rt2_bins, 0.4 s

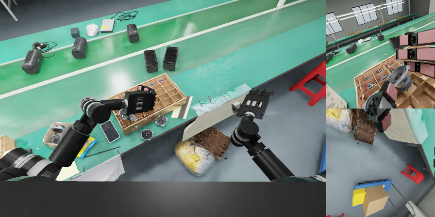R 624 -508 121, 76 11 -64, 14 -99 0, 117, tips -37 84 167, 68 210 227, 66 238 202, 64 257 169. L 658 167 182, 9 1 -100, -88 47 -8, 48, tips -26 -97 157, -16 -166 176, -36 -165 135, -35 -183 108. Base. Camera 113 -2 906, 56 1 -83, 0 -100 -1

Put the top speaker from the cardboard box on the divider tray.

0 128 128 128 128 128 128 0 128 128 128 128 128 128 128 128 128 128 128 128 152 102 107 130 126 124 156 128 128 128 128 128 128 128 128 128 128 128 128 128 128 128
